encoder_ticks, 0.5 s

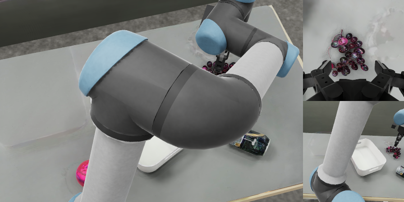R joints -243 -64 99 -125 -90 -104, 400 -478 94, 0 0 -100, 66 -75 0, 85. Camera -56 24 1050, 40 -23 -89, -50 -87 0
-712,1320,3173,627,1024,862,85

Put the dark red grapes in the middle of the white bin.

-709,1353,3195,576,1024,865,85
